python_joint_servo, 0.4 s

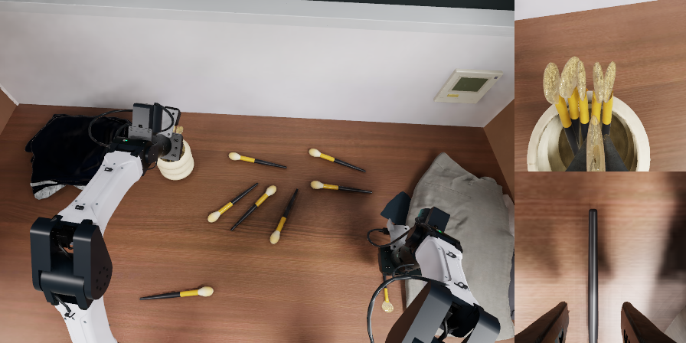R joints -29 102 61 -47 -1 -28, 270 -397 35, 4 0 -100, -2 -100 0, 33. L joints -6 120 98 -29 0 3, 553 197 138, 62 -7 -78, -14 -99 -3, 6. Camera 65 -45 903, 47 0 -88, 5 -100 2
right.servo_j([-0.512, 1.774, 1.061, -0.813, -0.018, -0.491])
right.gripper.move(0.033)
left.servo_j([-0.105, 2.098, 1.715, -0.506, 0.007, 0.054])
left.gripper.move(0.006)

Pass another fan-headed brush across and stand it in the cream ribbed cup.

right.servo_j([-0.524, 1.806, 1.013, -0.779, -0.006, -0.497])
right.gripper.move(0.034)
left.servo_j([-0.113, 2.075, 1.649, -0.448, 0.005, 0.068])
left.gripper.move(0.000)
